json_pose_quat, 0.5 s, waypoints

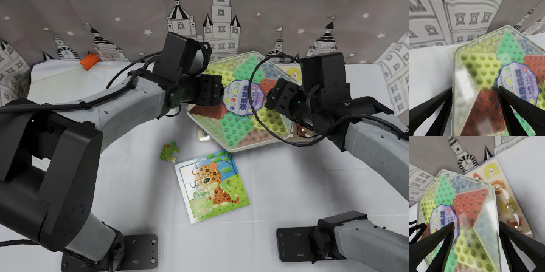R 310 -169 90, 55 9 -83, -35 -88 -33, 76. L 364 11 69, 43 -44 -79, -33 -89 32, 76. Camera 10 38 684, 35 -3 -94, -4 -100 1
{"right": {"position": [0.310, -0.169, 0.090], "rotation": [0.115, -0.930, 0.220, -0.271], "gripper": 0.076}, "left": {"position": [0.364, 0.011, 0.069], "rotation": [0.204, 0.937, -0.120, 0.256], "gripper": 0.076}}

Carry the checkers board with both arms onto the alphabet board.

{"right": {"position": [0.317, -0.190, 0.102], "rotation": [0.144, -0.909, 0.254, -0.296], "gripper": 0.075}, "left": {"position": [0.371, -0.061, 0.091], "rotation": [0.279, 0.903, -0.213, 0.248], "gripper": 0.075}}
